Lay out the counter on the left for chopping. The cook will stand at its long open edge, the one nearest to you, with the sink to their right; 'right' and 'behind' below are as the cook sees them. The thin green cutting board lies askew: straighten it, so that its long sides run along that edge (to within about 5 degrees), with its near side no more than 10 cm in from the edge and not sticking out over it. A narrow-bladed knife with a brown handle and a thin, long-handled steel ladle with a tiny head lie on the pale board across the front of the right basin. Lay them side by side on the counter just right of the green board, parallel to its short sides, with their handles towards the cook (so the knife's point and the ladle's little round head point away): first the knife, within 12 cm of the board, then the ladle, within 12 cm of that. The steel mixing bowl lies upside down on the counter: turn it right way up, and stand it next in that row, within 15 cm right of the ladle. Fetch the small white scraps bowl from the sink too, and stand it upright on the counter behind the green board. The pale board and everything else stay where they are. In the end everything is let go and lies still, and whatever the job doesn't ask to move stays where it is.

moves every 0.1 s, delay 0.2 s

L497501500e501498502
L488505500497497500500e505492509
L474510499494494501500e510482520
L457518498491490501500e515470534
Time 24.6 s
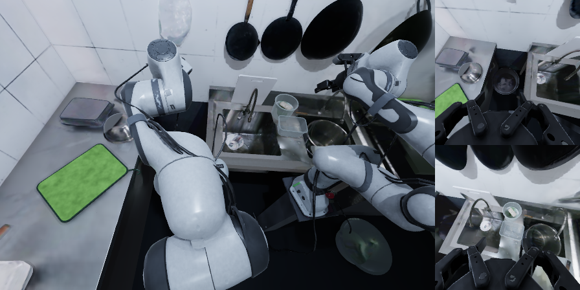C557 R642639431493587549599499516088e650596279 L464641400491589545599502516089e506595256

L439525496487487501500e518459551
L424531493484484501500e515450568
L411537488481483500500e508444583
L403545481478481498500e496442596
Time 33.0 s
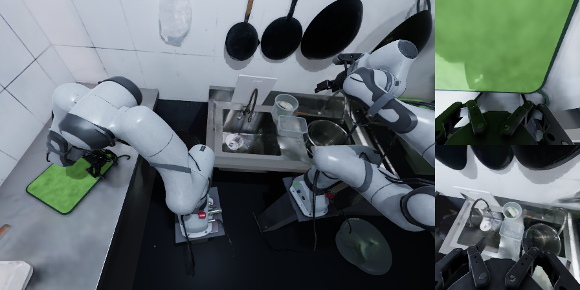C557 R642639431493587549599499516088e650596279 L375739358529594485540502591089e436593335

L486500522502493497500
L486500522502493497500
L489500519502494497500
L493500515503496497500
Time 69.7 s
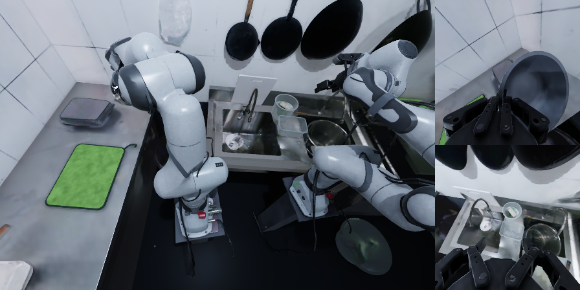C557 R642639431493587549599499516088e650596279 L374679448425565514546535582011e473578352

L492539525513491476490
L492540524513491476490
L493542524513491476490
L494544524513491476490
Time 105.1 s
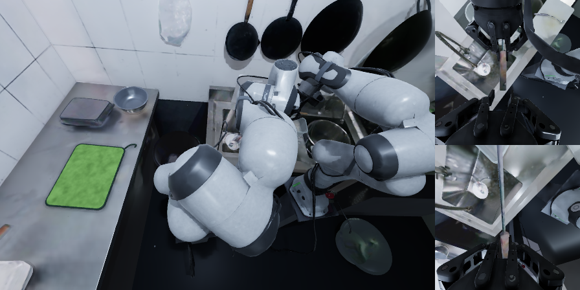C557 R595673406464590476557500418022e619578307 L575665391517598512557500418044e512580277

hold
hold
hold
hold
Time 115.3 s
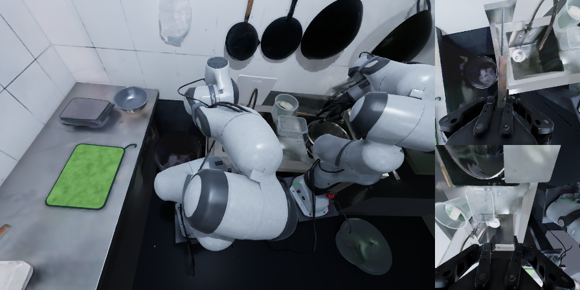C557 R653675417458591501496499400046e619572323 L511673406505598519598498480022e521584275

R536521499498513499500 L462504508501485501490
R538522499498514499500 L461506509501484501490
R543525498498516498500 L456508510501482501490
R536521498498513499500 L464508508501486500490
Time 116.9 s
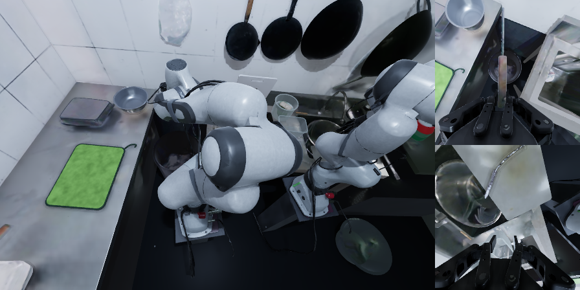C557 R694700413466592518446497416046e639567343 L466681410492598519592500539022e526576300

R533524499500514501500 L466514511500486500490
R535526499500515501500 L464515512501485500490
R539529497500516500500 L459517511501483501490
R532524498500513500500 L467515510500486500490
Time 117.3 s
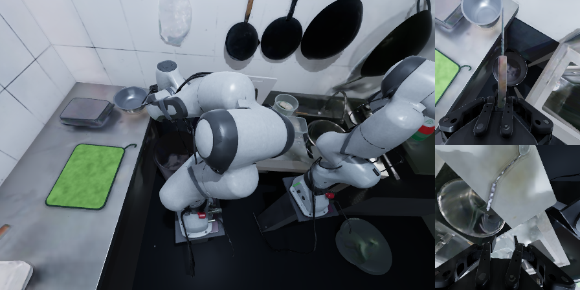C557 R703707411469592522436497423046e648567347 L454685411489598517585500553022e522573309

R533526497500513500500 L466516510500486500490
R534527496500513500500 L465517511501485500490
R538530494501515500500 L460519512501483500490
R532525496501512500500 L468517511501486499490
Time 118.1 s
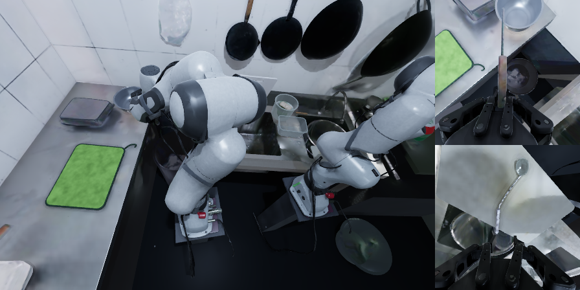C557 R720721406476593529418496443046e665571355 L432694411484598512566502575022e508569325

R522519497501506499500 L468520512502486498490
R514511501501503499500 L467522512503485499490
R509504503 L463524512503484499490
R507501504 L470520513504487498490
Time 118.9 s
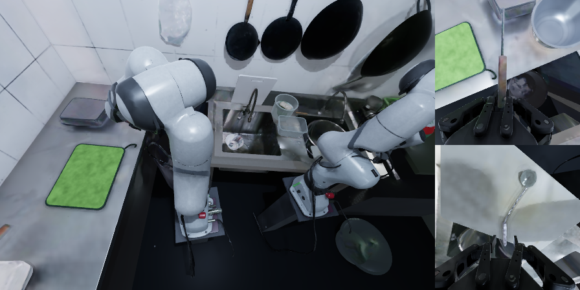C557 R728729404479593531412496452046e674575358 L410705410479598505541504591022e479570332

R504500502 L471526511503486497490
R504500502 L470527510502486498490
R504500502 L467528510501484499490
R504500502 L474523510501487499490
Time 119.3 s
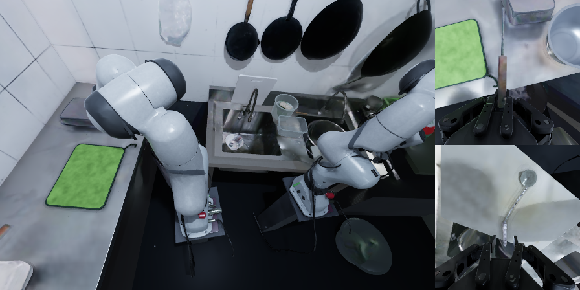C557 R728729404479593531412496452046e674575358 L399712409479598505527501596022e463574331

R503500502 L474526510500488499490
R502501501 L473528509500488499490
R501501501 L473529508500488499490
L478525509500490499490
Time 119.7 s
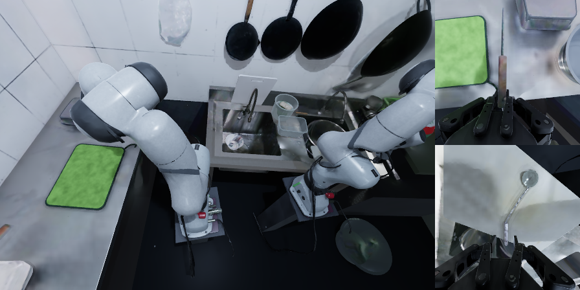C557 R729729404480593532412497452046e674575358 L390719409479598503514500599022e452579332

L486525509500494500490
L493523510500496500490
L497520510
L499517511
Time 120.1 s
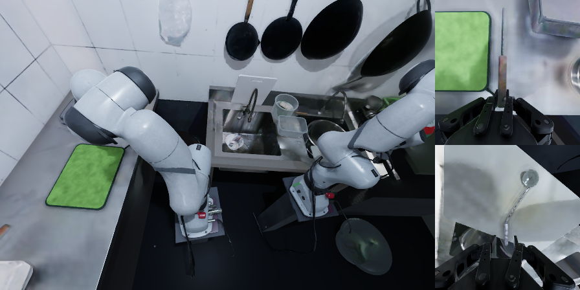C557 R729729405480593532412497452046e674575358 L383726408480598501504500600022e444585334

L499514510
L499511510
L500510510
L500509511
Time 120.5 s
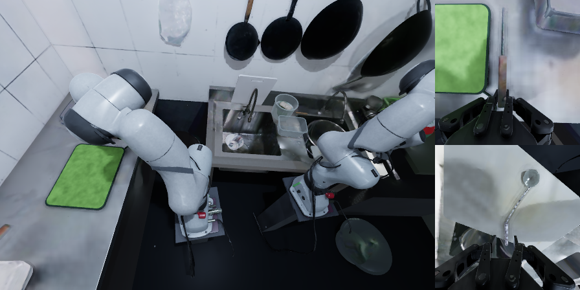C557 R729729405480593532412497452046e675575358 L383732408481598499503501600022e441588336

L501509511
L501509511
L502507511
L503506511
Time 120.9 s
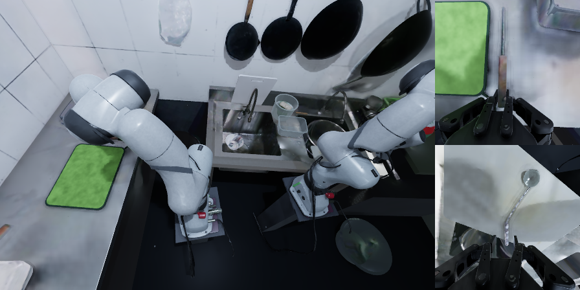C557 R729729405480593532412497452046e675575358 L382734408480598499503502600022e440589337

L503505511
L503504510
L504504510
L504504510
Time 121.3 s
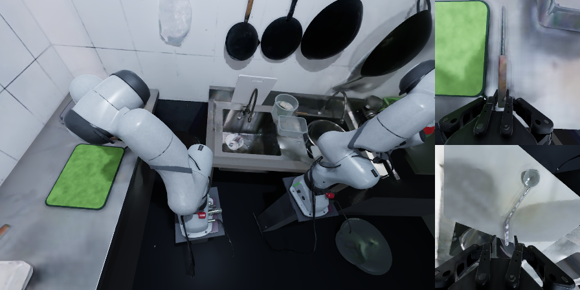C557 R729729405480593532412497452046e675575358 L382735408480598499503502600022e439590338

L504504510
L504504510
L504504510
L503503509
L502502506
L501500503
hold
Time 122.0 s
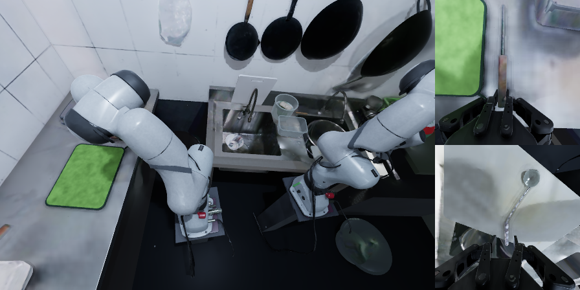C557 R729729405480593532412497452046e675575358 L383736410480598500503500600022e439591339

hold
hold
R499512499500500500493 L499499500500500501520
R499525499500500500493 L499499500500500501520
R499531498500500501492 L502484500500500501520
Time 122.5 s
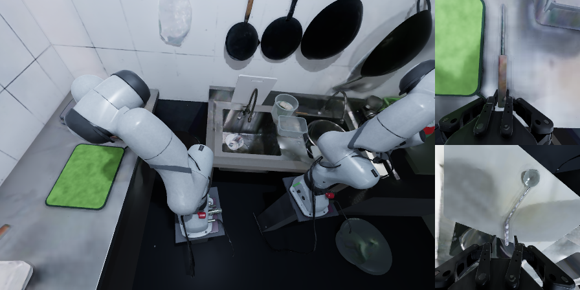C557 R729729405480593532412497452045e675576358 L383736411480598501503500600022e439591339

R499532498 L505469500500499500512
R501526499 L507463499
R503520501 L510452496
R503515502 L513450489
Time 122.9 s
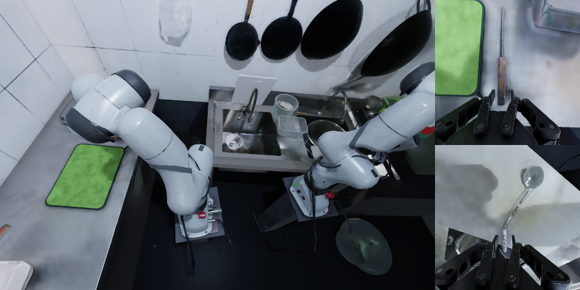C557 R728736404480593532412497452035e679578361 L382733412479598502502499600043e440590339

R503511502 L515453485497501499500
R503508501 L514465482496501499500
R503505501 L515471482496501499500
R502503500 L515477483496501498500
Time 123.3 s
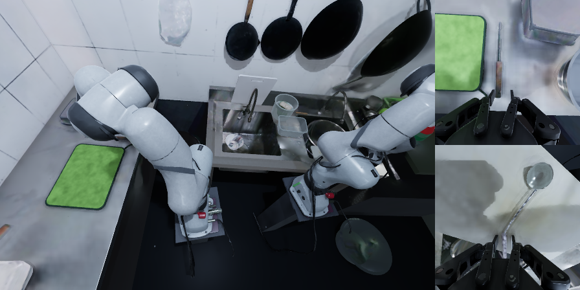C557 R728741404479592532412497452035e683581362 L383721415478597504502496600043e446584337

R502502500 L514479484496501498500
R502502500 L513480484496500498500
R501502500 L512482485497500498500
R501502500 L512484485497500498500
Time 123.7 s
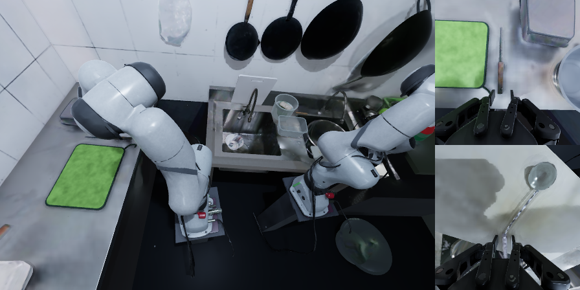C557 R728741404479592532412497452035e684581363 L384715414477597503502497600043e451580335

R501502500 L512485485497501498500
R501502500 L512486485496501498500
R501502500 L512486485496501497500
R501502500 L511488486496501498500
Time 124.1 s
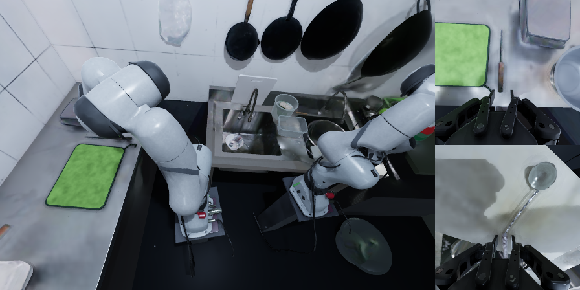C557 R728741404479592532412497452035e684581363 L385711414477597504502497600043e454578334

R501502500 L511491486497500498500
L510494486497500498500
L510496486497500497500
L510497486497500497500
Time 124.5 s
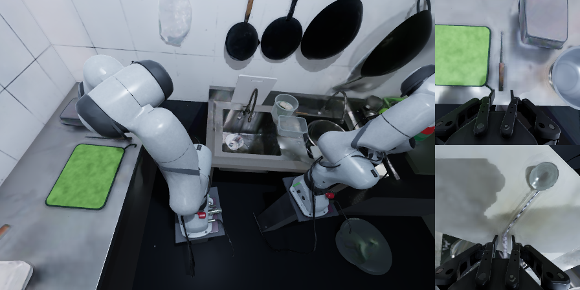C557 R728741404479592532412497452035e684582363 L385709414477597503502497600043e456577334

L510497487497501498500
L510497487497501498500
L510497487497501498500
L509496488497501498500
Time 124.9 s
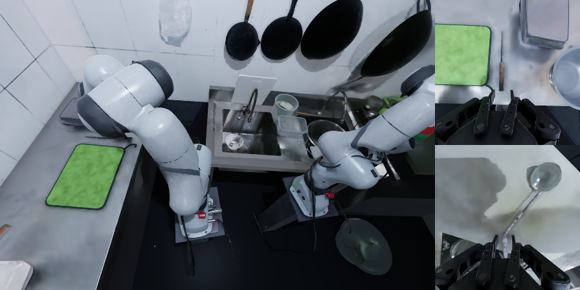C557 R729742404479592532412497452035e685582363 L385709414478597503502497600043e456577334

L509496488497501498500
L509496488497501498500
L509496488497501498500
L509496488497501498500
L507496489497500498500
L505496492
L503497495
L502499498
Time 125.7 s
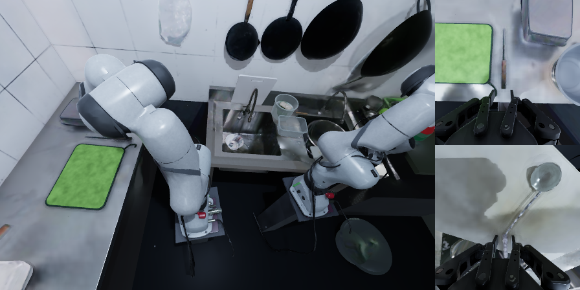C557 R729742404479592532412497452035e685582363 L387708411479598501503499600043e458576333

hold
hold
hold
hold
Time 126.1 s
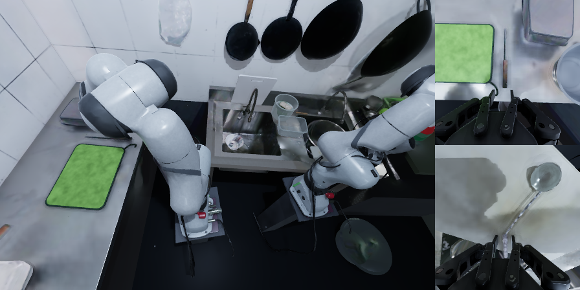C557 R729742404479592532412497452035e685582363 L388708411479598500502500600043e459576333

R500499499500500500464
R500499499500500500464
R499500499500500500468
R498498499500500500478
R498498499500500500488
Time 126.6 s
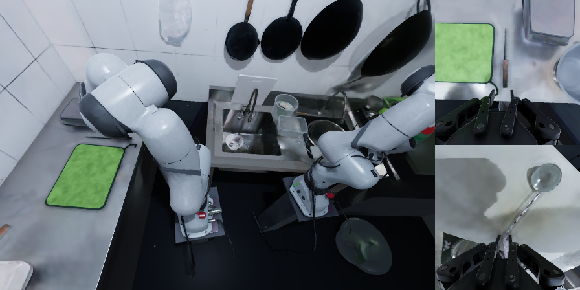C557 R729741404479592532412497452017e685582363 L388708411480598500502500600043e459576333

R498498499500500500489
R498498499500500500489
R498498499500500500489
R498498499
R498498499
R498498499
R498498499
R498498499
R498499499
R498499500
R499499500
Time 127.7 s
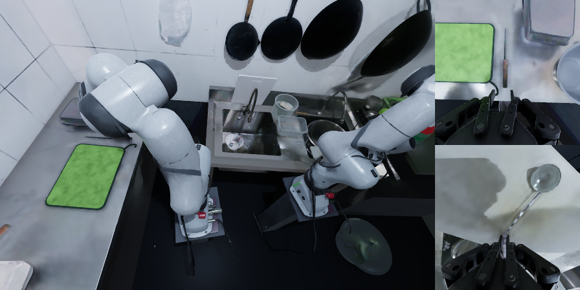C557 R729741404479592532412497453011e684582363 L388708411480598500502500600043e459576333

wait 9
R501484501 L513495504500505500500
R501469501 L525491507500511500500
R500455501 L537486509500515501500
R496460500 L531486504500512502500
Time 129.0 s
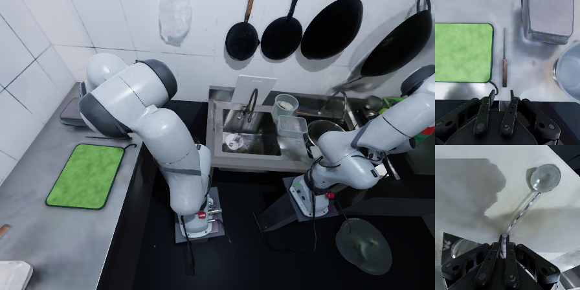C557 R729740404480593532412498452011e683581362 L389708412480598501505500600043e459576333

R488457501499498502490 L533484502500512503500
R481457501499496503490 L534483502501513503500
R477454502498494504490 L539482504501516503500
R481464501498496504490 L529486501501512503500
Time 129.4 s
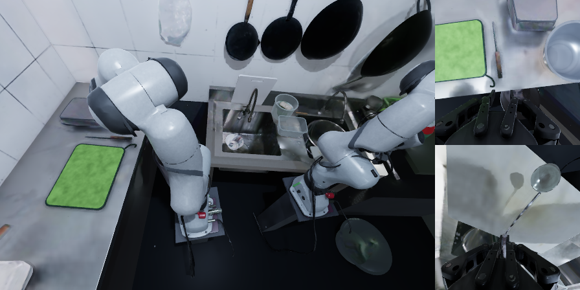C557 R730729405482593533413500451011e675575358 L399705415482598503518501598043e466573333

R474467502499494503490 L529485500501512503500
R467471504499491503490 L531485501502513503500
R459471506498487504490 L536483503502516503500
R467477505498490503490 L528486502502512504500
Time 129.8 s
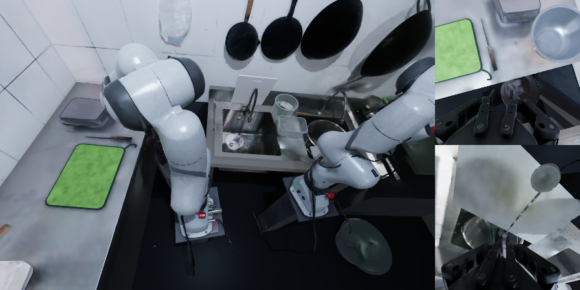C557 R725719407480592532416500445011e665571354 L410701418484599505532500595043e476570333

R465476506498489503490 L530485502501512505500
R462476505498488503490 L532484502502513505500
R457475506498486503490 L537483503502516504500
R466479504498489502490 L528486501502512504500
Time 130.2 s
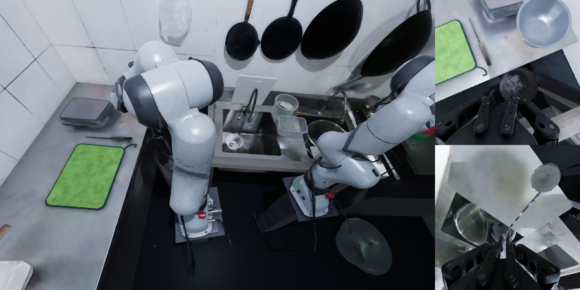C557 R715712409475592530424500436011e656569350 L420697420485599508545499590043e486569332

R464479504498488502490 L528485499501512504500
R461478503497487502490 L529484498501513504500
R457476503497485502490 L535483499501515503500
R466480502498488502490 L527486497501511503500
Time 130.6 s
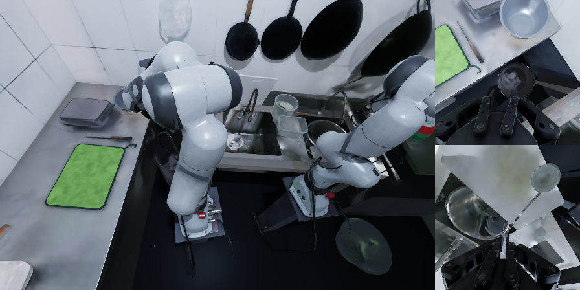C557 R705707412471592526432500426011e648567347 L431694422485598511557499582043e496568330

R465479501498487501490 L529485496501512502500
R462478500498486501490 L531485495500513502500
R457477500498484501490 L536484496500515502500
R466481500498487501490 L528486496501511502500
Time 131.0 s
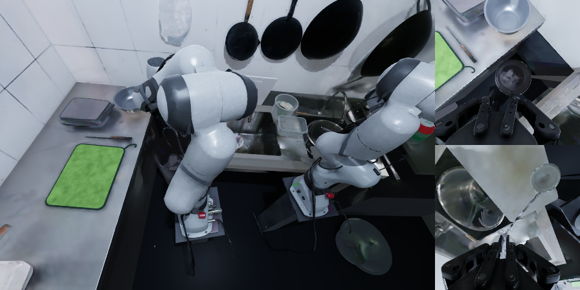C557 R694702414467592522443499418011e640567343 L441691423486598514568499573043e504568326

R465480499498486501490 L530486496501512502500
R463480498498485501490 L532486495501513502500
R458478498498483501490 L537485495501515501500
R467482497498487501490 L529487495501511501500
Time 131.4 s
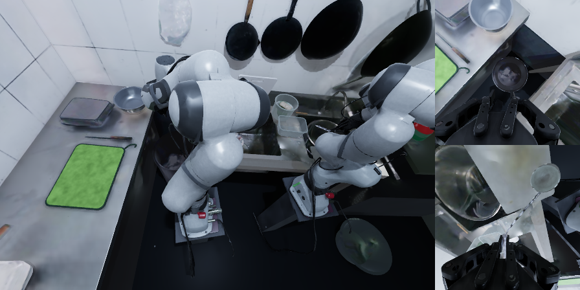C557 R683697416464592518454499411011e633567338 L451688424488598516578500563043e510569321

R465481496498486500490 L530486494501511501500
R463481495498485500490 L532486493501513501500
R457480496498483501490 L537486494501515501500
R467483496498487500490 L529488494501511501500
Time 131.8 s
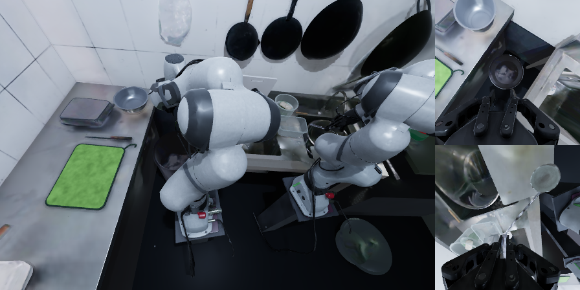C557 R672693416461591513467499406011e627569334 L461685424490598517586500551043e515570315

R466482495498486500490 L530488493501511501500
R463482494498485501490 L532488492501513500500
R457480494498483501490 L537487492501515500500
R466484496499487500490 L528489493502511500500
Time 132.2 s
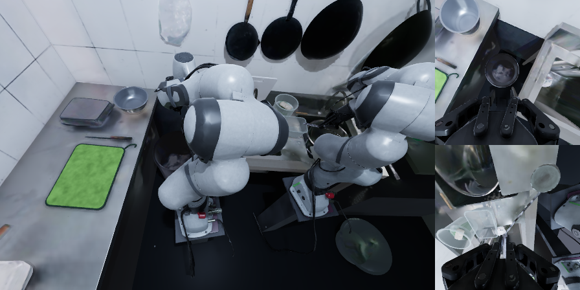C557 R662689416460591507480499402011e622570328 L472682423492598518592500539043e518571309

R464483495499487500490 L530489493502511500500
R461483494499486501490 L532489491502513500500
R455481494499484502490 L538488491501515500500
R464484496499488502490e490507485 L529490492501511500500e496504474
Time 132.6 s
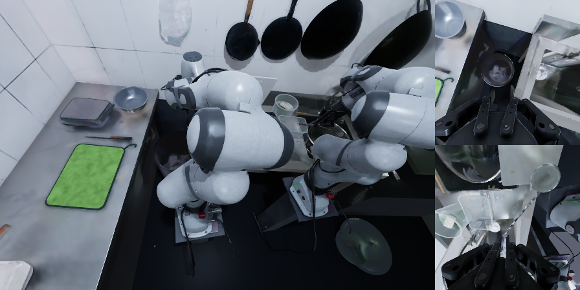C557 R651686415460592501494499400011e619572323 L482680422495598519597500526043e520573303

R462484496499487501490e490508485 L530490491501511500500e494504474
R460483495499486502490 L532490490501513500500
R454482494499484502490 L537490489501515500500
R463483496499488502490 L528491491501511500500
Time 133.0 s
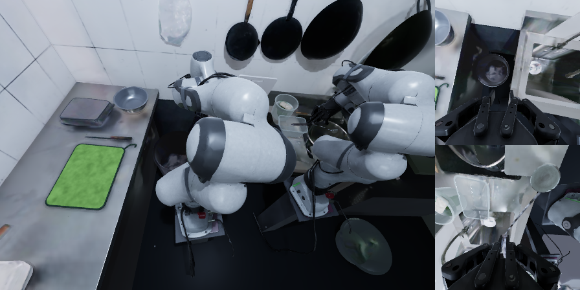C557 R640683414460592496508499400011e617575318 L493677421498598519599500512043e520574297

R462482495500487501490 L530491490502512500500
R459481494499486502490 L532491489502513499500
R453480493499484502490 L538490488501515499500
R462482495499488502490 L529492490501511499500
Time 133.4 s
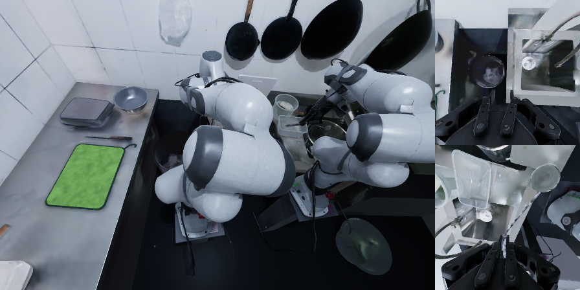C557 R629681412461591491521499402011e616577313 L504675419500598520600501498043e519575292

R461482495499487501490 L530491489501511499500
R459482493499486501490 L533491489501513499500
R453482492498484502490 L539490488501515499500
R461483494498488502490 L531491491501511499500
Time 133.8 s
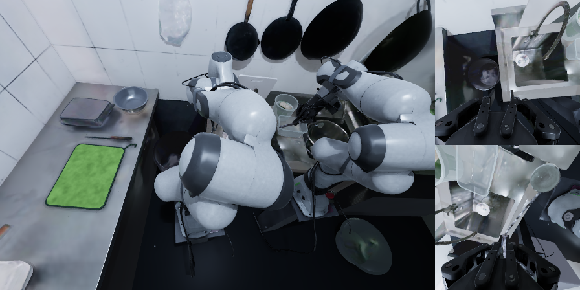C557 R618679410462591487534500406011e616578308 L514674416503598520599501484043e517576287

R460483493498487502490 L533490490501512499500
R458483492498486502490 L535490489501513499500
R452482490498484501490 L541490488501515499500
R461484492498488501490 L533491490501511499500
